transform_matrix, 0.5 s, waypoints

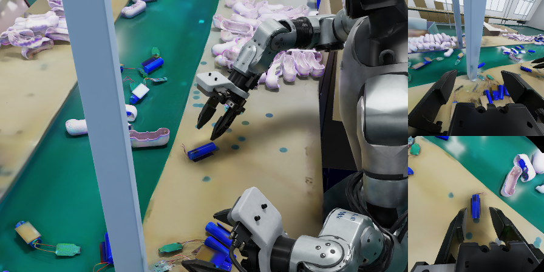R 287 -102 54, 47 46 -75, 69 -73 -2, 41. L 218 289 168, 90 -33 -27, -32 -94 9, 82. Camera 127 783 721, 15 -78 -60, -98 -19 0
right matrix: 0.555 0.687 0.469 0.287 0.510 -0.727 0.460 -0.102 0.657 -0.016 -0.754 0.054; gripper: 0.041
left matrix: 0.279 -0.322 0.905 0.218 -0.008 -0.943 -0.333 0.289 0.960 0.086 -0.266 0.168; gripper: 0.082

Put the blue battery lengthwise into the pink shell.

right matrix: 0.550 0.694 0.465 0.283 0.516 -0.720 0.465 -0.105 0.657 -0.016 -0.753 0.051; gripper: 0.042
left matrix: 0.279 -0.321 0.905 0.218 -0.008 -0.943 -0.332 0.289 0.960 0.085 -0.266 0.168
